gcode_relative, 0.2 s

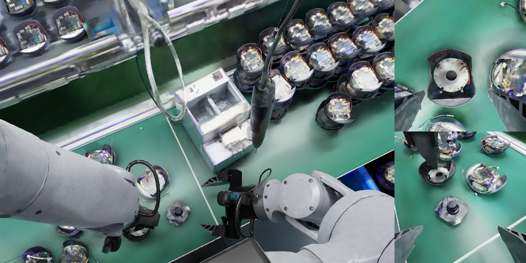R 175 -71 70, 38 64 -67, 86 -51 1, 82. L 224 86 61, 0 1 -100, 60 80 0, 74. Camera 94 -15 802, 32 -15 -94, -43 -90 0

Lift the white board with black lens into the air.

T1 G91 G1 X1.0 Y9.5 Z-7.1 A-0.1 B0.0 C-1.0 S41.1
T2 G91 G1 X0.0 Y0.0 Z0.0 A0.0 B0.0 C0.0 S75.3
